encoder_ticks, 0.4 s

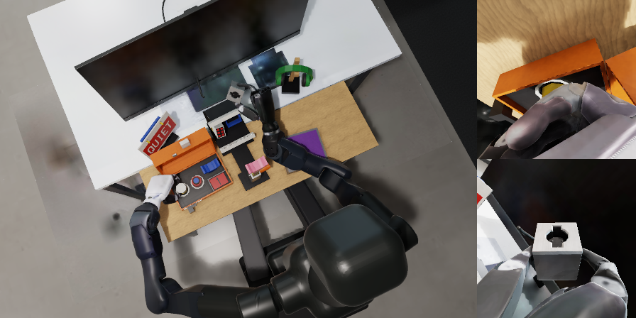R joints -42 -6 33 15 -21 19 -49, 590 -24 257, 82 57 -4, 43 -59 68, 45, tips 17 87 173, 17 147 187, 0 92 117, -19 97 120, -36 104 117. L joints -25 52 -15 9 16 -16 -42, 424 281 59, -18 -47 -86, 93 -38 1, 32, tips -3 92 164, -3 144 176, 10 97 113, 24 100 112, 41 104 109. Camera 177 167 1456, 18 -8 -98, -44 -90 0
1571,1984,2424,2217,1807,2263,1487,45,17,87,173,17,147,187,0,92,117,-19,97,120,-36,104,117,1763,2642,1872,2145,2226,1867,1565,32,-3,92,164,-3,144,176,10,97,113,24,100,112,41,104,109

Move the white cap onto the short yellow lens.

1571,1984,2424,2217,1807,2263,1487,0,17,86,173,17,147,187,0,92,117,-19,97,120,-36,104,117,1761,2645,1867,2145,2225,1867,1569,51,-3,92,164,-3,144,176,10,97,113,24,100,112,41,104,109
